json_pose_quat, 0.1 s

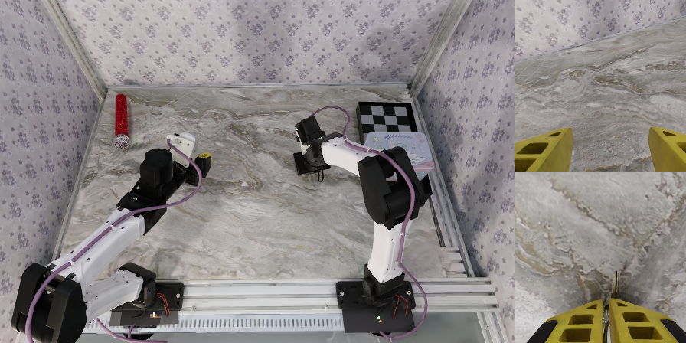R 392 -152 15, 34 6 -94, 19 -98 1, 2. L 331 166 192, 85 -37 -37, -40 -92 -1, 48. Camera -175 0 952, 51 1 -86, 0 -100 -1
{"right": {"position": [0.392, -0.152, 0.015], "rotation": [0.014, -0.980, -0.097, -0.173], "gripper": 0.002}, "left": {"position": [0.331, 0.166, 0.192], "rotation": [0.111, 0.810, -0.169, 0.550], "gripper": 0.048}}

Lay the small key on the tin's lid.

{"right": {"position": [0.390, -0.152, 0.010], "rotation": [0.016, -0.980, -0.101, -0.173], "gripper": 0.000}, "left": {"gripper": 0.049}}
